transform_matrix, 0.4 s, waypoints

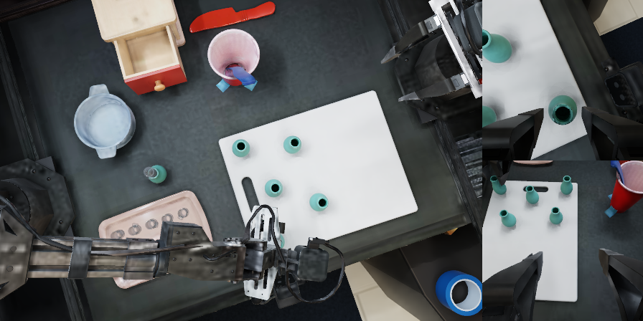R -15 -263 219, -5 76 -65, 100 7 0, 61. L -224 -6 63, -16 -34 -93, -91 42 0, 43. Camera -106 25 753, 8 -3 -100, -32 -95 0
right matrix: -0.051 0.997 -0.052 -0.015 0.649 0.073 0.757 -0.263 0.759 0.005 -0.651 0.219; gripper: 0.061
left matrix: -0.385 -0.909 -0.160 -0.224 -0.844 0.417 -0.338 -0.006 0.374 0.004 -0.927 0.063; gripper: 0.043

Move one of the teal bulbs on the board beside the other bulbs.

right matrix: -0.050 0.997 -0.053 -0.015 0.649 0.073 0.758 -0.263 0.759 0.004 -0.651 0.219
left matrix: -0.390 -0.907 -0.160 -0.224 -0.843 0.421 -0.334 -0.005 0.371 0.004 -0.929 0.062; gripper: 0.014
